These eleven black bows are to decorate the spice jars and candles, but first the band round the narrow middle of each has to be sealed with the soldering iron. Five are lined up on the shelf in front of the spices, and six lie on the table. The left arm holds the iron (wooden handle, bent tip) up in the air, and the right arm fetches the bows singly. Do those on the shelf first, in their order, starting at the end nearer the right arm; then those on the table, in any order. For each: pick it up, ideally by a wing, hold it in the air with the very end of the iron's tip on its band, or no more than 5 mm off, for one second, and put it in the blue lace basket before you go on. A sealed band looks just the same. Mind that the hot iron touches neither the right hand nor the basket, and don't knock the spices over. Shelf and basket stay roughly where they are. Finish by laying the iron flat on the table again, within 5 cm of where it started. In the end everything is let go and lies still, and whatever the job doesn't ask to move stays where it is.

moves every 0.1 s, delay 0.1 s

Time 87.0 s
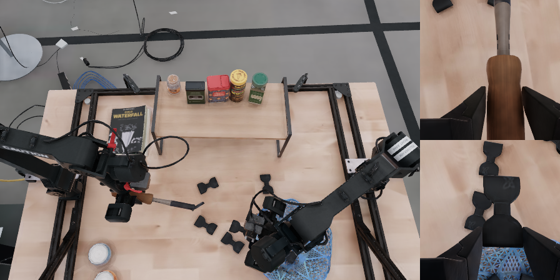C565 R528733290456588519540500592033 L451722313534593485487489401030

R550516473497516495490
R542526480497516495490
R526535491498514496490
R514536496498513496490
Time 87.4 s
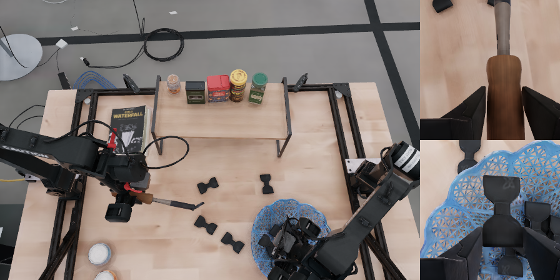C565 R546739281466591525559500581033 L451722313534593485487489401030

R504528500499509497490
R501519500499506498490
R500511501500503499516
R500506501500501499517
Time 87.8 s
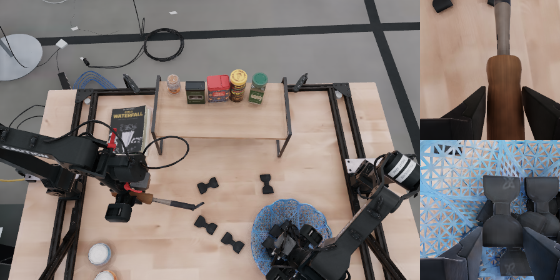C565 R548749280472592527568499574034 L451722313534593485487489401030

R500503501500500500513
hold
hold
hold
